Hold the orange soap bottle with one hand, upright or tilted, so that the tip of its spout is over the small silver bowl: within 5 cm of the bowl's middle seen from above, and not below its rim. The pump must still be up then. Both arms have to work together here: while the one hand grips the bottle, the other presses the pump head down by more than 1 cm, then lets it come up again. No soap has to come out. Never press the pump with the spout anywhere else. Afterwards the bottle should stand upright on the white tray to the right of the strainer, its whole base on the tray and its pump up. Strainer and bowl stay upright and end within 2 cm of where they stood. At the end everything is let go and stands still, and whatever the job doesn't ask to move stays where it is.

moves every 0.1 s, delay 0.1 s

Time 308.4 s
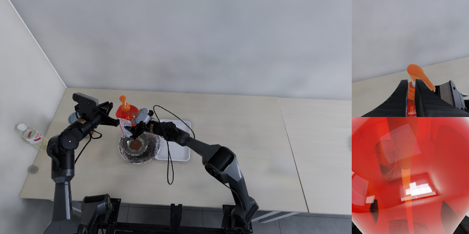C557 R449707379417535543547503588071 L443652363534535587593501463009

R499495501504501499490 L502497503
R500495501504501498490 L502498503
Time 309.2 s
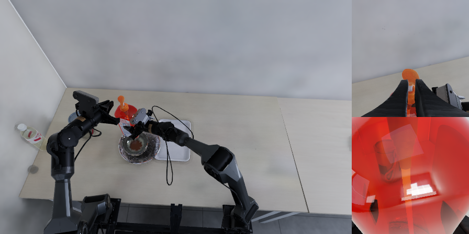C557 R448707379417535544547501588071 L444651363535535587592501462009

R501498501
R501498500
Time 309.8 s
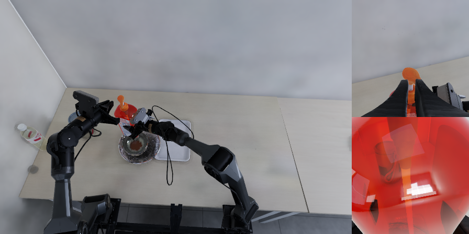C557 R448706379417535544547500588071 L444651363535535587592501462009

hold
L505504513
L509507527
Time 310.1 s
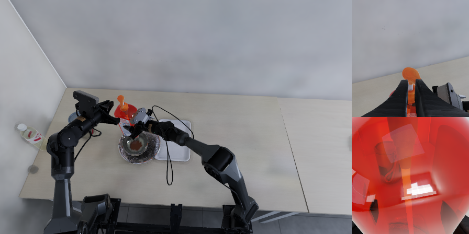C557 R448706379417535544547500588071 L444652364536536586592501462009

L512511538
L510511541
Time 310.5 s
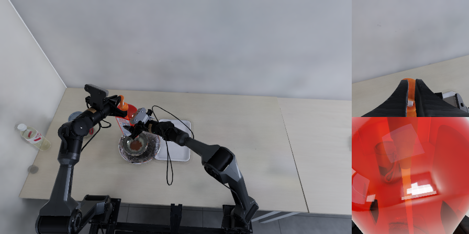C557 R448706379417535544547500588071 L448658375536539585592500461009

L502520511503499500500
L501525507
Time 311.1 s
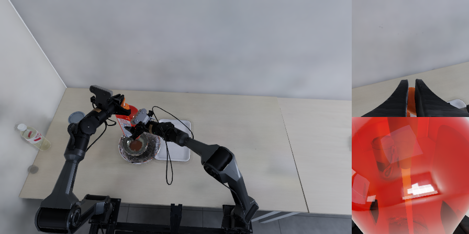C557 R449709379418537544549502587071 L449663380535533588593500463009

R498490499 L502527498497501501500
R498490499 L502526498496501502500
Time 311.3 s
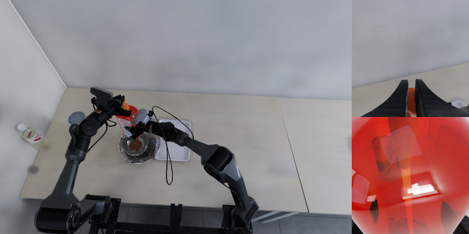C557 R449709379419537545549502587071 L449665381535532588593500463009

R498491499 L503528497496502502500
R497491498 L503529497495501502500
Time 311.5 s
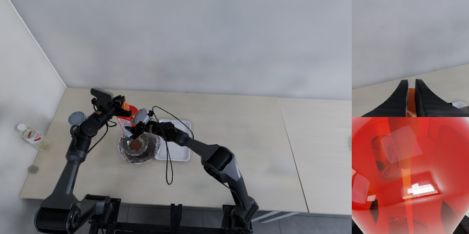C557 R450709380419537545549501587071 L449665381534531589593500464009

R497491498 L503530497495502502500
R498492498 L503531497494502502500
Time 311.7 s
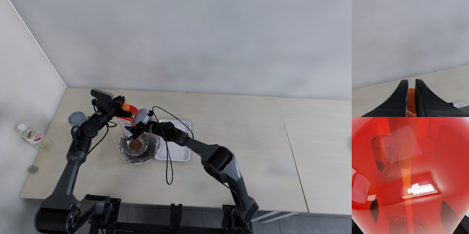C557 R450709380419537545549501587071 L449666381534530589593500464009

R498492498 L504530497493502503500
R498492498 L504530496493502503500
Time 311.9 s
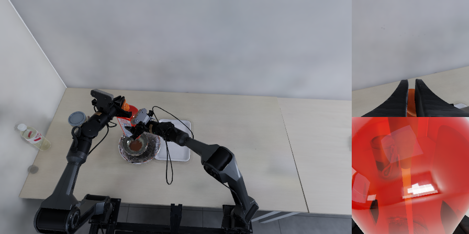C557 R450709380419537545549501587071 L449666381534529590593500465009

R498493498 L504529496492503503500
R498494498 L504530496492503503500
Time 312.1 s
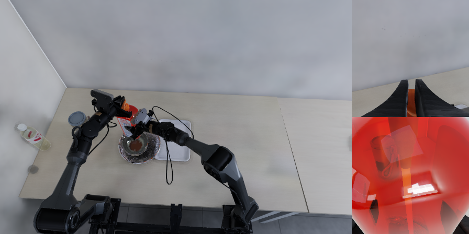C557 R449709380419537545549501587071 L448666381533528590594501465009

R498495498 L504531496492503503500
R499495498 L504530497492503503500
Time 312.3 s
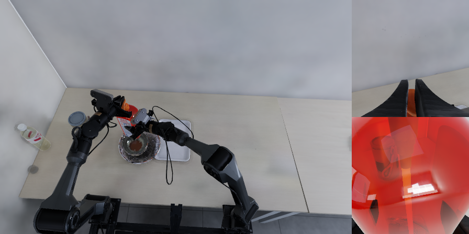C557 R449709380419537545548501587071 L448666381533528590594501465009

R499496498 L504531497492503503500
R499497498 L504531496491503503500
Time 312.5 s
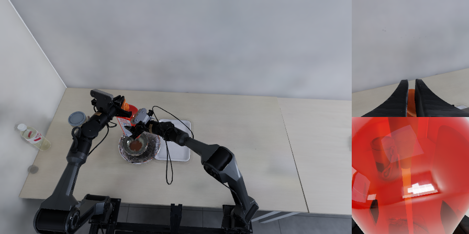C557 R449709380418537545548501587071 L448665381533528590594501465009

R499497498 L504530496492503503500
R499497498 L504517496492504502500
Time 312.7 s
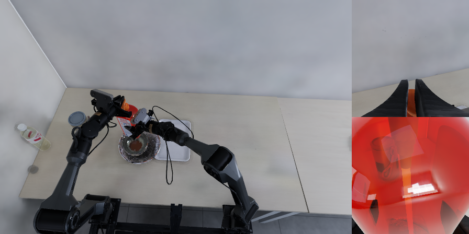C557 R449709380418537545548501587071 L448665381533528590594501465009

R499497498 L504504495492504502500
R499498498 L505491494492505502500
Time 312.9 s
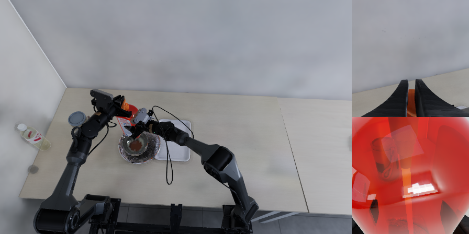C557 R449708380418536545548501588071 L449664381534527590593501464009

R500504499 L503484495492504502500
R501511500 L502488496492503502500
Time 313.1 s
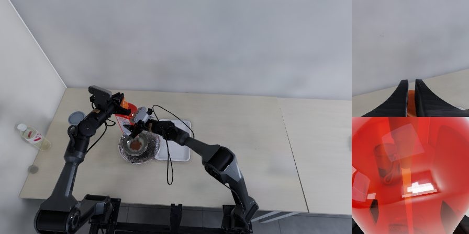C557 R448704379417533544547500588071 L449658380536528589593502462009

R502516503498502497490 L500487492493501502500
R504520506498503496490 L497482488494500501500
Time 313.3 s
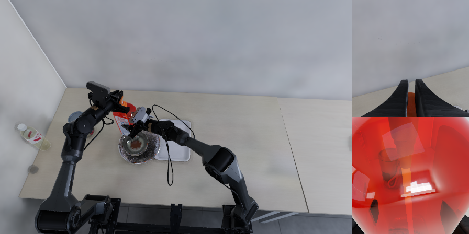C557 R447702378416532543546501589071 L450655379537530588592501461009

R506521508498503496490 L495482487495499501500
R517522509498504496490 L492474481498497500500
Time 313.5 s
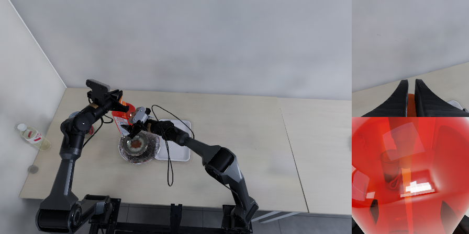C557 R447701377415531543545500589071 L449653378537535586592501460009

R527521509497505496490 L491470476500495500500
R529518508497505496490 L491471475501494500500
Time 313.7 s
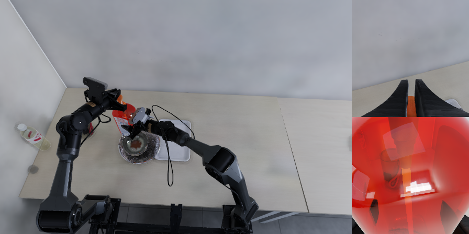C557 R448702377416532543546500589071 L448649376536536586592500461009

R537513509498506497490 L493479481501496500500
R542509507498507497490 L496489489
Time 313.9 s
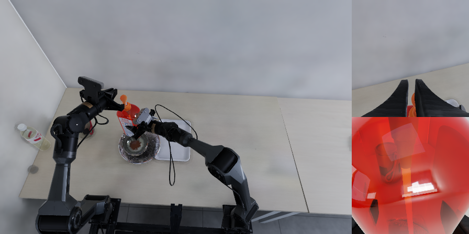C557 R453704378417534545548500588071 L447645372533536587593500464009

R546509506498507498490 L498495493
R547510506498508498490 L499496495
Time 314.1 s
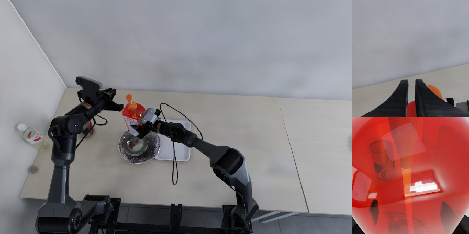C557 R460703378420535548551500586071 L446644371533536587594500465009

R548511505498508498490 L499495495
R547511504498509499490 L499494495
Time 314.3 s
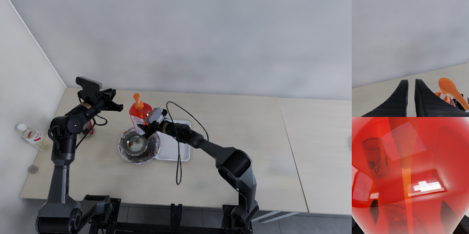C557 R468703379422535552555499583071 L446644371533537587594500465009

R546511504498509499490 L499495496
R546511504498510500490 L499496497
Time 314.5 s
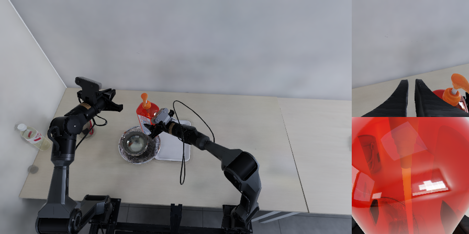C557 R476703379425536556560499580071 L446644371533536587594500465009

R546511504498510500490 L500498499
R543519503498510500490
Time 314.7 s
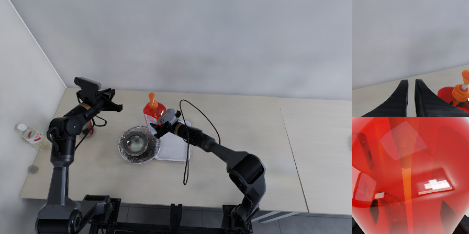C557 R483704380429536561565499576071 L446643370533535588594500465009

R539527503498509500490
R535531502499508500490
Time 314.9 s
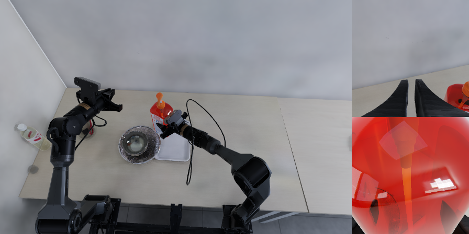C557 R491705380433537565569500572071 L446643370532536588594500466009

R527539502499507500490
R520543501499506500490
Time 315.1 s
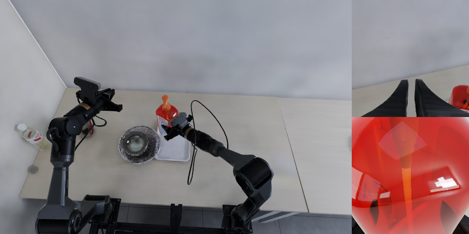C557 R496710380437538567573500569071 L446643370532536588594500466009

R515546502499506500490
R510549502499509500490
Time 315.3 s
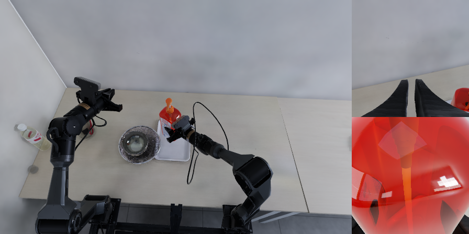C557 R499715380439538569575500566071 L446643370532536588594500466009

R508550501500513500490
R505542500501510500490
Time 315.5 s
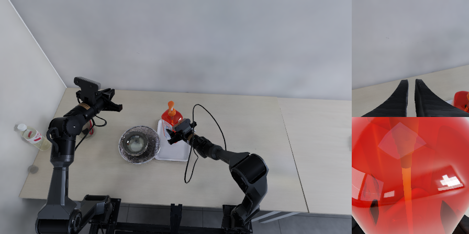C557 R501722381443539572579500562071 L446643370532536588594500466009

R504534499501505500490
R503525499
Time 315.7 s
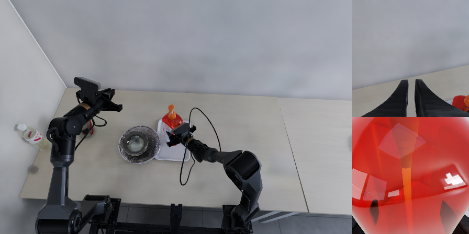C557 R501728380447539575582500557071 L446643370532536588594500466009

R503521499
R503518499
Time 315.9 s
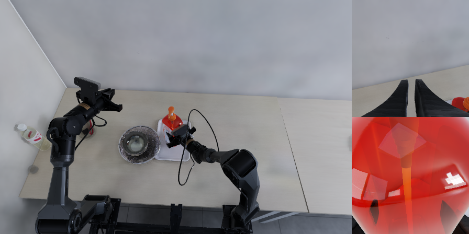C557 R501731380447539576582500557071 L446643370532536588594500466009

R503516498
R503514498500500500530
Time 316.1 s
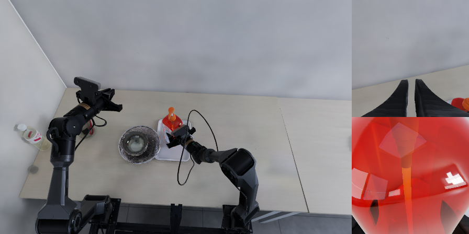C557 R501732381447538576582500557071 L446643370532536588594500466009

R503512497500500500530
R503512497500500500524
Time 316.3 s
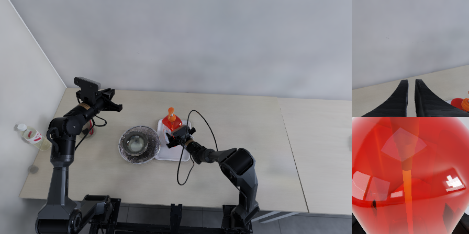C557 R501731381447536577582500557085 L446643370532536588594500466009

R505519495497500498506
R506526493495499496500
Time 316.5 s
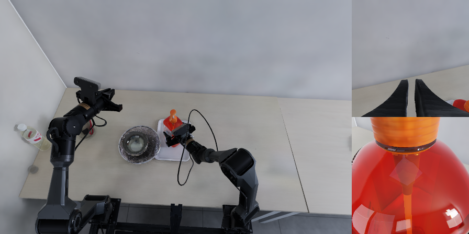C557 R500728382446532578582500557098 L446643370532536588594500466009

R506526493494499496500
R505522494495500496500
